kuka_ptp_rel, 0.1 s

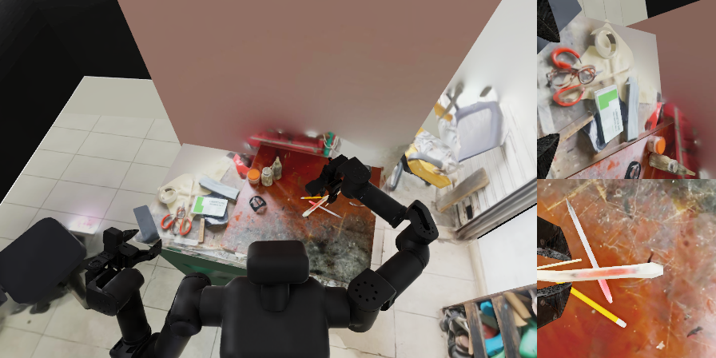R joints -76 -52 73 -102 11 12 92, 482 -224 49, 1 1 -100, 81 58 1, 28. L joints 23 26 71 -151 -5 75 -94, 273 450 161, 76 -29 -58, -36 -93 -2, 95. Camera -115 3 1165, 53 2 -85, 1 -100 -2

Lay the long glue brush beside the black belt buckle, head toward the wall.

R: PTP_REL {A1 -1.20, A2 -0.11, A3 2.44, A4 0.14, A5 -0.98, A6 0.19, A7 -1.63}
R: GRIP(25.8)
